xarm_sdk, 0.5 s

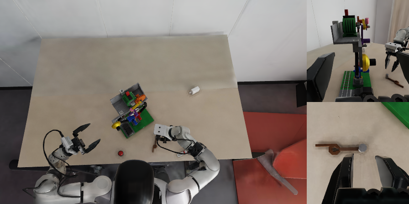R 270 -76 49, 5 50 -86, 99 -11 0, 28. L 227 211 241, 62 -77 13, -78 -63 -1, 78. Camera 26 -43 1092, 38 1 -92, 4 -100 1
right.set_servo_cartesian([269.5, -75.7, 49.0, -179.8, -30.3, 83.7])
right.set_gripper_position(295)
left.set_servo_cartesian([226.6, 211.5, 240.7, -4.0, -82.3, 132.7])
left.set_gripper_position(823)

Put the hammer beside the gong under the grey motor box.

right.set_servo_cartesian([269.5, -68.5, 34.5, -179.9, -30.0, 83.7])
right.set_gripper_position(303)
left.set_servo_cartesian([226.6, 211.6, 240.6, -3.4, -82.3, 132.1])
left.set_gripper_position(836)
